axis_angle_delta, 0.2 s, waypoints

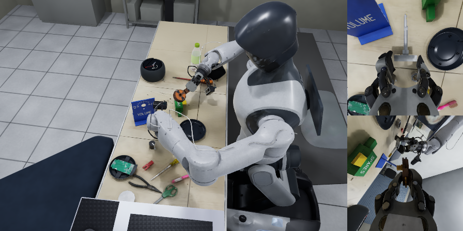R 352 -184 151, 42 89 -19, -37 35 86, 15. L 457 22 66, 5 -57 -82, -99 -11 1, 60. Camera 291 835 1122, 9 -64 -76, -99 -15 1

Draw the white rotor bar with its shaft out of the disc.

right position: -0.1 0.1 0.0; rotation: -0.42 -0.88 -0.21 0.3; gripper: 0.0
left position: 0.4 -0.3 -2.7; rotation: 0.24 -0.69 -0.68 0.2; gripper: 2.0
